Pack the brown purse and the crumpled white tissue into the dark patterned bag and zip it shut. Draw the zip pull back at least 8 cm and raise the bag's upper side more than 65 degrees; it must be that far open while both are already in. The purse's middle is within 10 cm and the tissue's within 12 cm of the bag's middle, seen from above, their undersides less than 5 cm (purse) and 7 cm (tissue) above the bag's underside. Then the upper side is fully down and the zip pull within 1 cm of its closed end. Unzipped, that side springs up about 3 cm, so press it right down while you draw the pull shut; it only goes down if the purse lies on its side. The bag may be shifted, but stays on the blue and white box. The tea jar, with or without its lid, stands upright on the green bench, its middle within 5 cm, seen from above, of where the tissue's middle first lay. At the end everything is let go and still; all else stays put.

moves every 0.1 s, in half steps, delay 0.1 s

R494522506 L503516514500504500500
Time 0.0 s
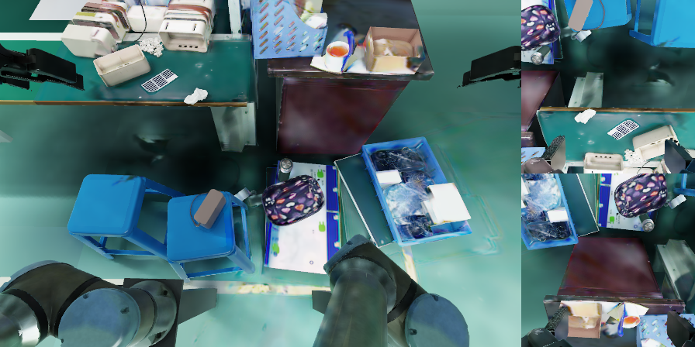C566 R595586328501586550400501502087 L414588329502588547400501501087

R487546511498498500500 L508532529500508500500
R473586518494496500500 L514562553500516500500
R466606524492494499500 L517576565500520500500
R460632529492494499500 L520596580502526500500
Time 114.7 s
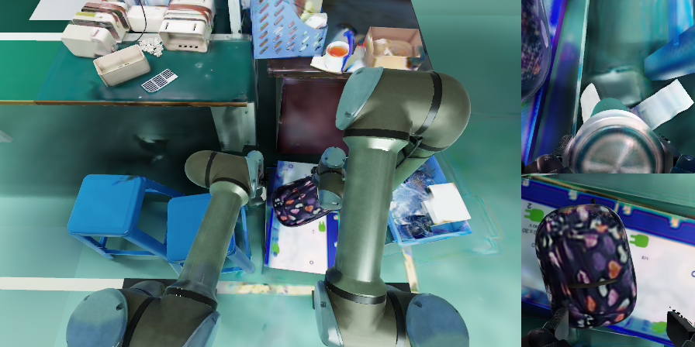C566 R559767345500600499515499401087 L492841383500600500400500491075

hold
hold
hold
hold
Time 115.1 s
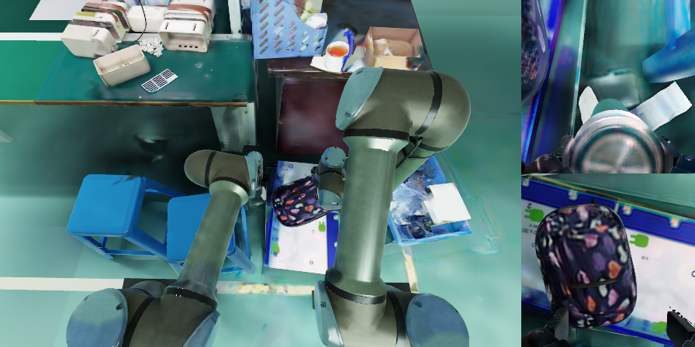C566 R559767345500600499515499401087 L492841382500600500400500491075

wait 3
L498500504
L495500508
L493500512
L493502510
L491504507
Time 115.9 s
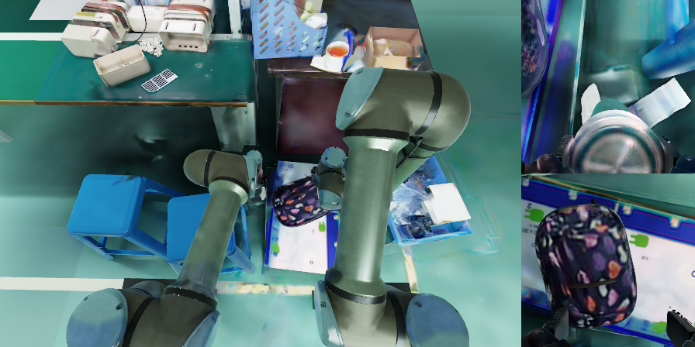C566 R559767345500600499515499401087 L491840385500600500400500491075

L492504505
L494504502
L498504498
L500504496
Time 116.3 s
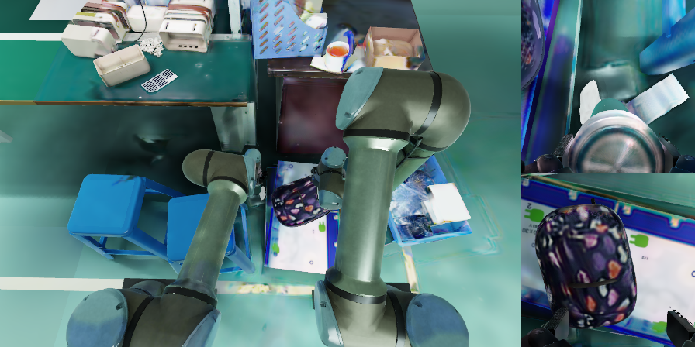C566 R559767345500600499515499401087 L490841386500600500400500491075

L500504496
L500504496
hold
hold
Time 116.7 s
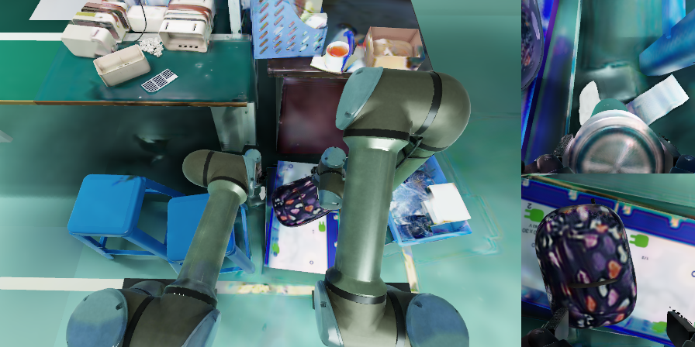C566 R559767345500600499515499401087 L490841385500600500400500491075

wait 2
L496500502
L492500505
L487500507
L485500507
L490492503
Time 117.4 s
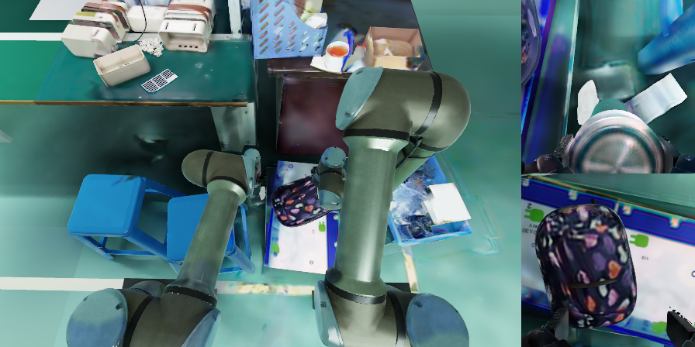C566 R559767345500600499515499401087 L488841386500600500400500491075

L494484502
L501480520500500498490
L501482540500500494490
L502488558501500490490
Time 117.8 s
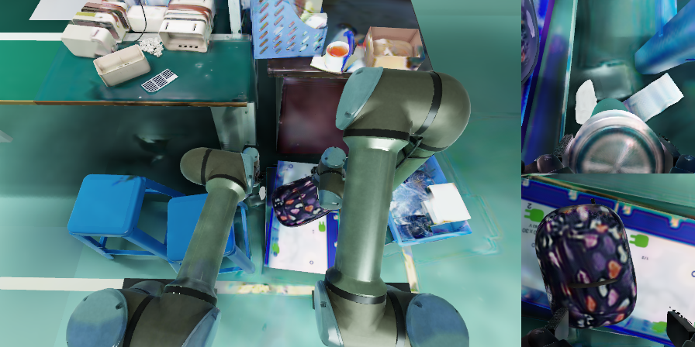C566 R559767345500600499515499401087 L488838389501600500400501491075

L500494560501500488490
L501498564499500486490
L501502562499500486490
L502512554497502486490
